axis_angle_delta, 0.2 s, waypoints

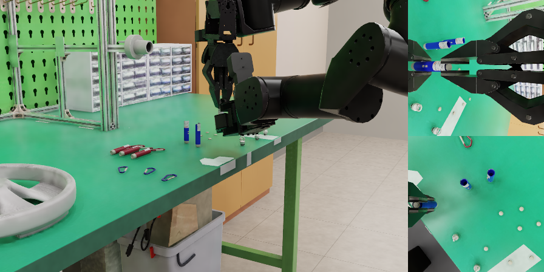R 413 65 120, 0 0 -100, -63 -78 0, 8. L 406 72 62, 73 -59 -35, -63 -78 0, 13. Camera -173 1087 297, 51 -83 -22, -85 -53 0

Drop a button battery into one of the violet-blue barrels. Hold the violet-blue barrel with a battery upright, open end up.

right position: 0.0 0.0 0.0; gripper: 2.0
left position: 0.0 0.0 0.0; rotation: -0.75 -0.65 0.12 0.1; gripper: 0.0
